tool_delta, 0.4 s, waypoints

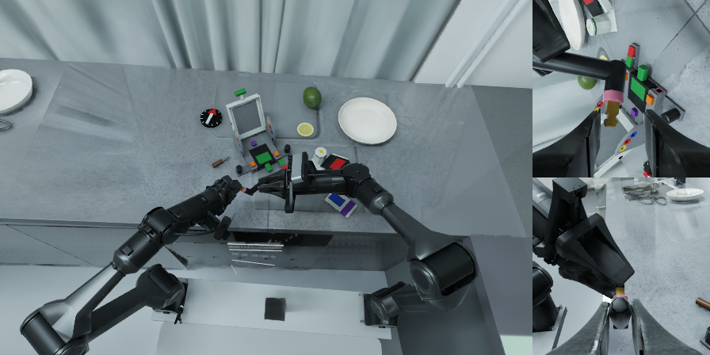R 0 688 344, -97 24 5, 8 9 99, 14. L -75 713 341, 58 52 63, -44 85 -29, 27. Camera 873, 1 88 47, 100 -1 0

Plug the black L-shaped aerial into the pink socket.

R483515506481491509486 L484527529477502462500
